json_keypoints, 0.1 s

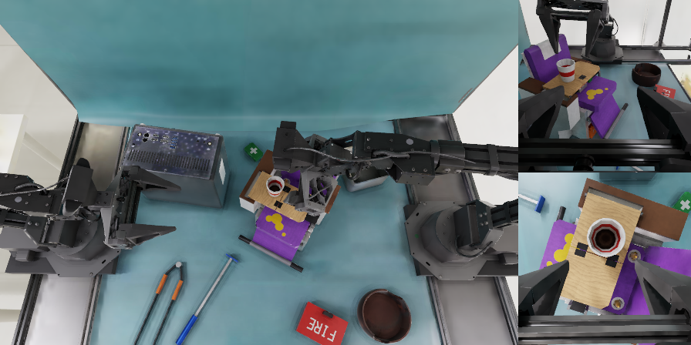R 67 -51 241, 8 46 -88, 99 -15 1, 65. L -2 182 293, 0 -100 -6, -100 0 0, 73. Camera -189 14 860, 42 1 -91, 1 -100 0
{"right": {"points": [57.3, -106.3, 346.5, 25.2, -44.0, 240.3, 109.2, -57.2, 241.1]}, "left": {"points": [-2.1, 301.6, 300.6, -49.0, 182.0, 293.3, 44.2, 181.7, 293.3]}}

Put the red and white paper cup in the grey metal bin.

{"right": {"points": [62.7, -94.8, 340.6, 31.0, -29.9, 235.8, 114.3, -43.1, 236.4]}, "left": {"points": [-2.1, 301.5, 300.6, -49.0, 181.9, 293.2, 44.2, 181.6, 293.2]}}
